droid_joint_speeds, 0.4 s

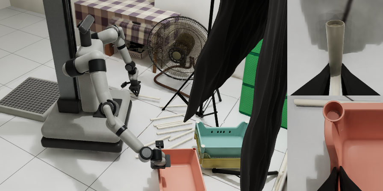R joints -25 35 -2 -39 -28 -46 -83, 427 -362 117, -8 49 -87, 99 15 -1, 5. L joints -20 78 -71 -88 -114 -11 1, 211 411 37, 21 -5 -98, 20 98 -1, 15. Camera 471 -1535 1372, -9 82 -56, 99 11 0

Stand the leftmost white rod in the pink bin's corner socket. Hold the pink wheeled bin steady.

[0.00, 0.00, 0.00, 0.00, 0.00, 0.00, 0.00, 1.00, -0.06, 0.08, -0.04, -0.10, 0.02, -0.02, -0.01, 1.00]
